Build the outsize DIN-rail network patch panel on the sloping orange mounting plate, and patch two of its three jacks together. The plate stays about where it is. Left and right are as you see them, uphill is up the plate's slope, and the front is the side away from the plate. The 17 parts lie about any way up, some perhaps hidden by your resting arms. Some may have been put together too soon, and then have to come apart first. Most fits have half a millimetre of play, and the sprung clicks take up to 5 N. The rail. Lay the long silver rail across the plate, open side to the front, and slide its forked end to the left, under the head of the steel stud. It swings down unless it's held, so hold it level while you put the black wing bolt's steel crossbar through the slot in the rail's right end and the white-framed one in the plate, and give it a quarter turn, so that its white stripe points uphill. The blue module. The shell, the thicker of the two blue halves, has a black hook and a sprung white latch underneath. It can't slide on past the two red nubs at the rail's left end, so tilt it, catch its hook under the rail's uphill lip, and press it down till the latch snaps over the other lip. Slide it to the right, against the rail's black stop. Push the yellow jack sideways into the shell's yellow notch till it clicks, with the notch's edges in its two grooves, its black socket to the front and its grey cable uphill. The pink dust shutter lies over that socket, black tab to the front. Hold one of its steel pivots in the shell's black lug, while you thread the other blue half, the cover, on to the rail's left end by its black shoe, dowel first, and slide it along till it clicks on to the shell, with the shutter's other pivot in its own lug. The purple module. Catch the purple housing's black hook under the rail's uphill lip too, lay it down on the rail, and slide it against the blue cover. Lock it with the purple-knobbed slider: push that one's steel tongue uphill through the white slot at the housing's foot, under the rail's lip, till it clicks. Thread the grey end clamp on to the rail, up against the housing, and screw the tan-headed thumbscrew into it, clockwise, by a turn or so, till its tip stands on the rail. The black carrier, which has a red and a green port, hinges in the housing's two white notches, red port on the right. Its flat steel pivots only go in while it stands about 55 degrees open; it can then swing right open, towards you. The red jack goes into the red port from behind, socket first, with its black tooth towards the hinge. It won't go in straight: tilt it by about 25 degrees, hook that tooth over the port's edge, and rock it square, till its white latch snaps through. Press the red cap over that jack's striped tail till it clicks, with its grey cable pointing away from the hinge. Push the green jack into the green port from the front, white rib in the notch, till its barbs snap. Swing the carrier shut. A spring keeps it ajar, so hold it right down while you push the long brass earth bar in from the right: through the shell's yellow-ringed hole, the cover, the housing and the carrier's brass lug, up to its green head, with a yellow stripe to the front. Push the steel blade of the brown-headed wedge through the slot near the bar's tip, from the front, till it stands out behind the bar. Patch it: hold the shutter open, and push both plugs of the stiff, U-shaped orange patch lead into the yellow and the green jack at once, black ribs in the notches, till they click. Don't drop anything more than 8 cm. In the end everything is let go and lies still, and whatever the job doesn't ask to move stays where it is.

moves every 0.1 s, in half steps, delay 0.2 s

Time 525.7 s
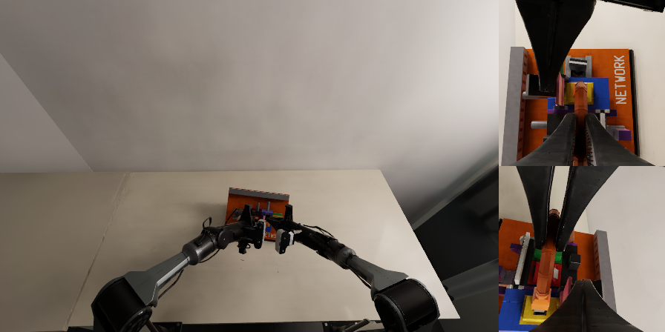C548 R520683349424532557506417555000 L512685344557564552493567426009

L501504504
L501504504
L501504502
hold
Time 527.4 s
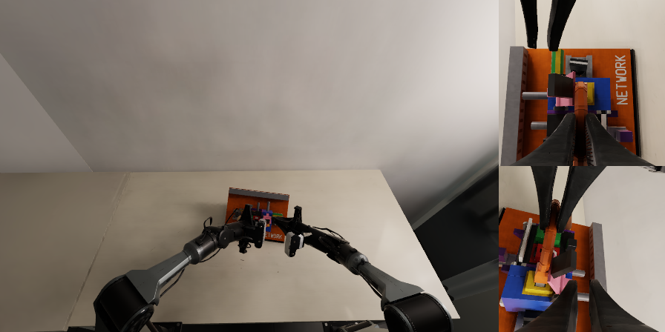C548 R529681347425532558502414551021 L513686344557564552493567426009

R536520469511484491531
R534518469511484491517
R526518472509486492500
R520516475506488495500
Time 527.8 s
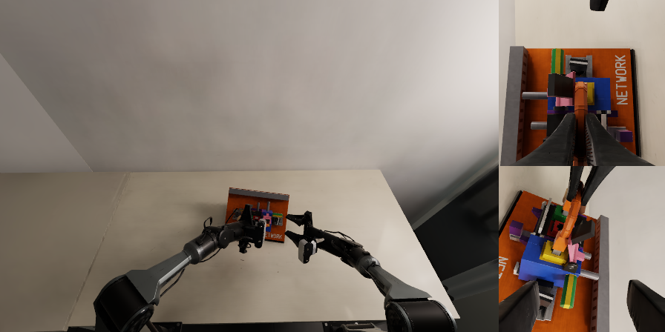C548 R538684344423533555493411544069 L513686344557564552493567426009

R516514479503490497500
R507512484499494498500
R504512483499494498500
R506514482
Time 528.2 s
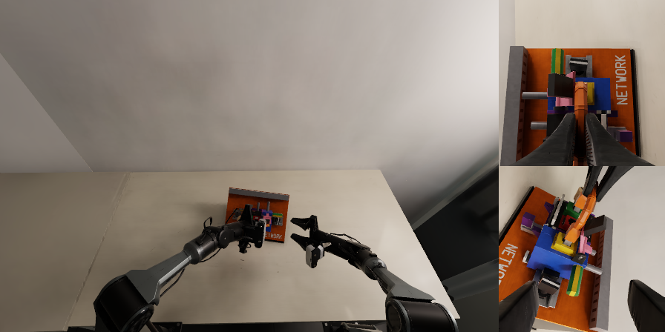C548 R542685341422533553487409539070 L513686344557564552493567426009

R507512481500494500500
R509512479500492500500
R506510482500494500500
R501510486
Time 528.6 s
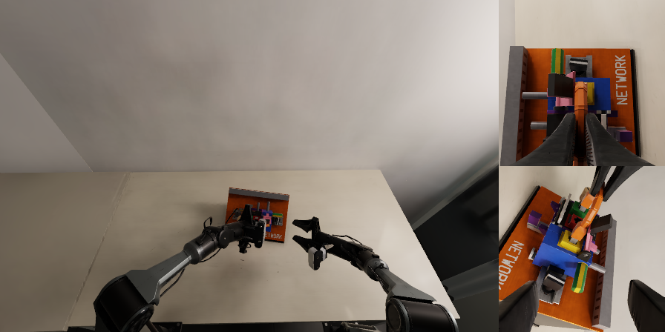C548 R544686340421534552485408537070 L513686344557564552493567426009

R498510489
R497508490
R495506491
R495506491
